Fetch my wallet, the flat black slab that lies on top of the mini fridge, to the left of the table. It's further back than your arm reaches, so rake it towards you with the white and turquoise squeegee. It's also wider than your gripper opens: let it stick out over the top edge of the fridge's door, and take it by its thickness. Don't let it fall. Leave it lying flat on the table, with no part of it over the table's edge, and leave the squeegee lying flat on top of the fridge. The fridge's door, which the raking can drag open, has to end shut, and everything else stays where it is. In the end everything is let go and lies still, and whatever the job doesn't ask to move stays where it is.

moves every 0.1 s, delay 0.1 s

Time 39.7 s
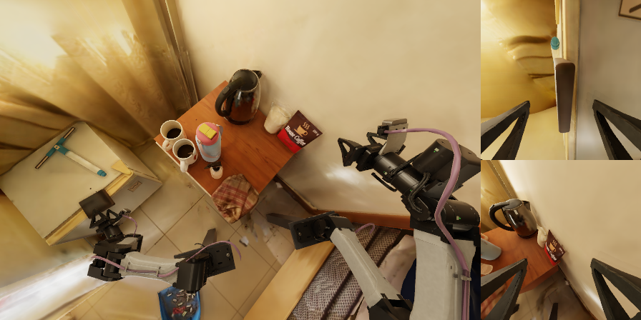C574 R596613297482555581597500522090 L362738242442506581504600495089

L492496511503498500500
L493497508
L495498505
L496498502
L497499502
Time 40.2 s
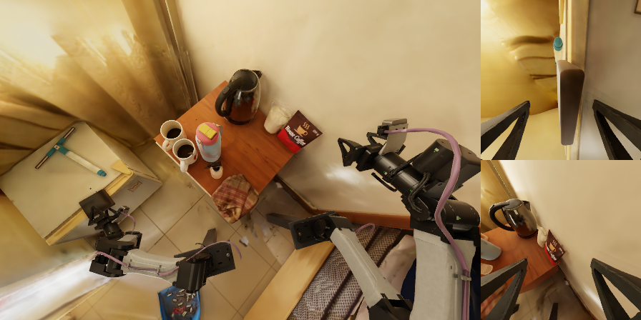C574 R596613297482555581597500522090 L360737245442504581504600498089

L497499502
L497499502
L497499502
L497499502
L497499502
L498499502
L498499502
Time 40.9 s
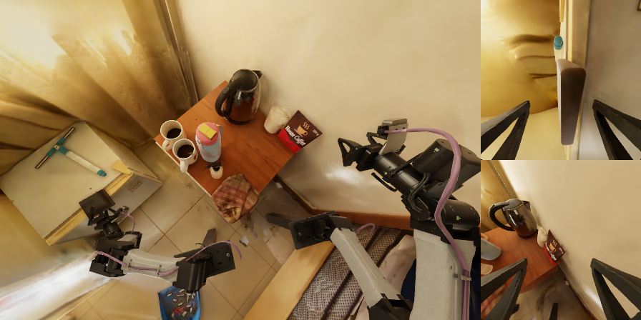C574 R596613297482555581597500522090 L360737245441504581504600498089

hold
hold
hold
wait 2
L500500500500500501460
L500500500500500501460
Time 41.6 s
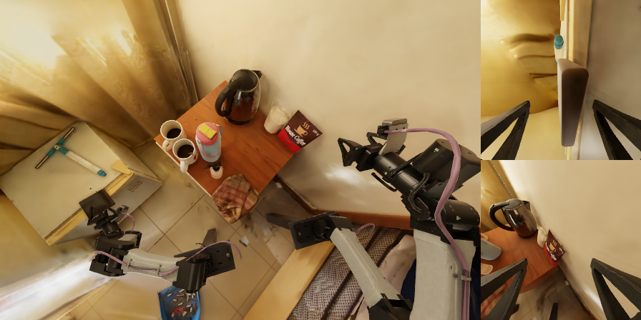C574 R596613297482555581597500522090 L359737246440504580504600498079

L501500500500500500460
L501500500500500500460
L501499501500500500461
L501499501500500500481
L501499500500500500488
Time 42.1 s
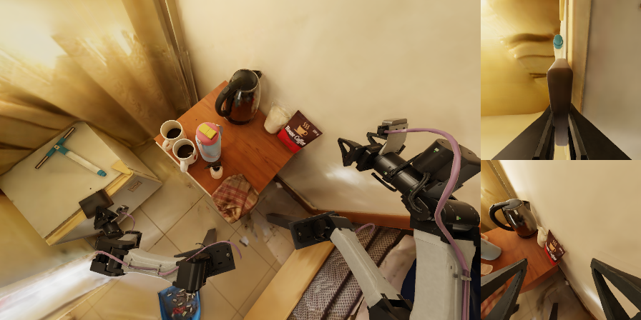C574 R596613297482555581597500522090 L359737246440504580504600498014

L501499500500501500488
L501499500500501501488
hold
hold
hold
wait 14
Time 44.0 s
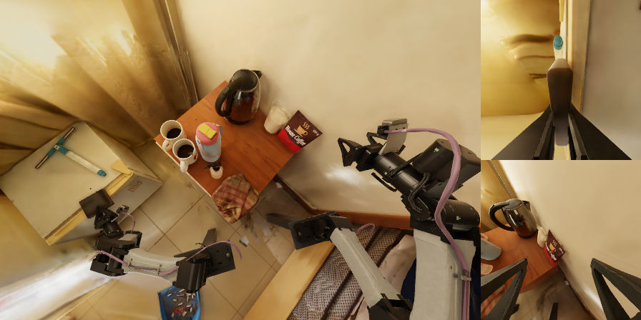C574 R596613297482555581597500522090 L359737246441504581504600498014

L498494501
L496489501
L494479502
L490469502501499500490
L484460503
L479452505502499503490
L478453505502499504490
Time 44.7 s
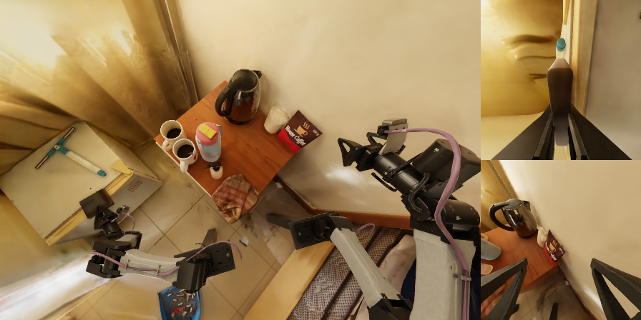C574 R596613297482555581597500522090 L360734246441505581506600498014

L481459505502499503490
L486471504
L490479502
L491483502
L491483502
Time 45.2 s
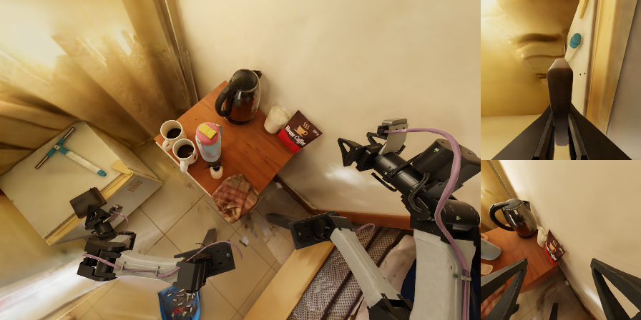C574 R596613297482555581597500522090 L357727247441503581504600499014

L490482502
L490482502
L490482502
L490482502
L490483502
L492488501
